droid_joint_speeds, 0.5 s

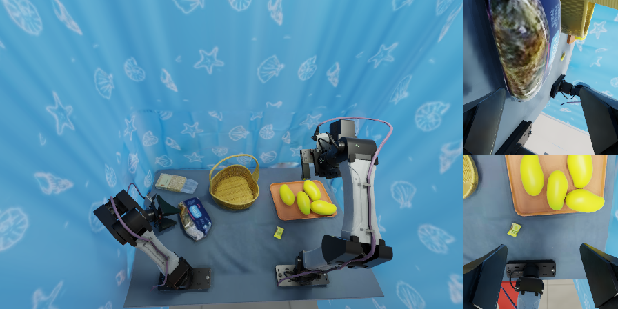R joints -10 85 110 -88 -4 -10, 269 -270 318, 46 0 -89, 1 -100 1, 87. L joints 49 115 63 -74 58 40, 229 295 79, 44 -79 -43, 22 -37 90, 85. Camera -122 57 893, 66 -2 -75, -3 -100 1

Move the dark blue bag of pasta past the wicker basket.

[0.00, 0.00, 0.00, 0.00, 0.00, 0.00, 0.00, -0.12, 0.18, -0.11, 0.29, 0.20, -0.05, 0.02]
